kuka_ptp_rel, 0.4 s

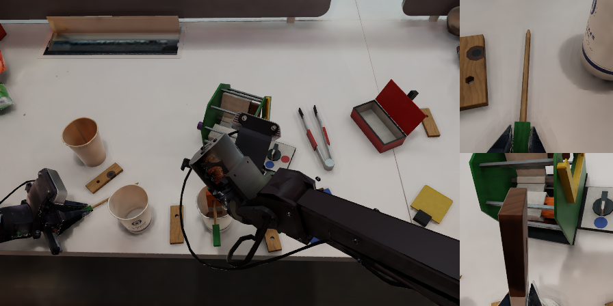R joints 52 106 85 -27 29 57, 368 39 149, 72 17 -67, -12 -92 -37, 8. L joints 32 109 55 -27 57 83, 348 344 12, 48 -68 -55, -82 -58 1, 11. Camera 8 8 711, 57 5 -82, 4 -100 -4

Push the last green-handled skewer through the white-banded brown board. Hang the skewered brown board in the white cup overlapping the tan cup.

R: PTP_REL {A1 1.18, A2 6.53, A3 -0.04, A4 19.02, A5 0.99, A6 -17.01}
R: GRIP(0.0)
L: PTP_REL {A1 -0.32, A2 -4.06, A3 2.00, A4 -5.82, A5 -0.59, A6 -0.56}
L: GRIP(0.0)
